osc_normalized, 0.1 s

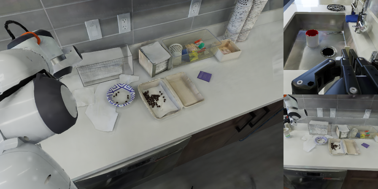R 557 391 366, -25 90 -36, 96 27 0, 10. Camera 23 -131 998, 59 -5 -80, -9 -100 0

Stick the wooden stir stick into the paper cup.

[0.000, -0.001, -0.039, 0.000, 0.000, 0.000, 1.00]
